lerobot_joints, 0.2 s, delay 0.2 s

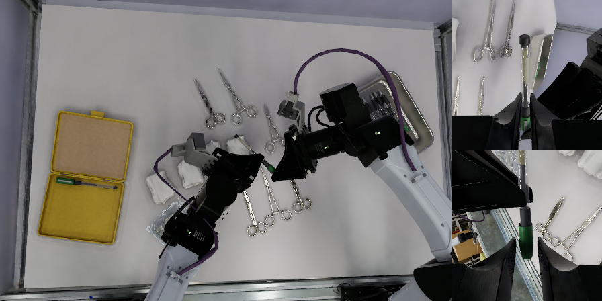R joints 24 124 104 -58 -53 -3, 326 -7 145, -22 78 -58, 44 -45 -77, 23. L joints -31 90 41 23 4 -84, 358 43 146, 74 -51 -44, 32 -30 90, 7. Camera 303 199 850, 10 -13 -99, -1 -99 13
{"right_j1.pos": 24.4, "right_j2.pos": 123.5, "right_j3.pos": 104.4, "right_j4.pos": -58.4, "right_j5.pos": -53.0, "right_j6.pos": -2.6, "right_grip.pos": 28, "left_j1.pos": -30.9, "left_j2.pos": 90.3, "left_j3.pos": 41.2, "left_j4.pos": 23.2, "left_j5.pos": 3.9, "left_j6.pos": -84.5, "left_grip.pos": 8}

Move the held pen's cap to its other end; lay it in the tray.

{"right_j1.pos": 24.4, "right_j2.pos": 123.5, "right_j3.pos": 104.4, "right_j4.pos": -58.4, "right_j5.pos": -53.0, "right_j6.pos": -2.6, "right_grip.pos": 0, "left_j1.pos": -31.0, "left_j2.pos": 90.2, "left_j3.pos": 41.7, "left_j4.pos": 22.0, "left_j5.pos": 3.7, "left_j6.pos": -84.4, "left_grip.pos": 0}
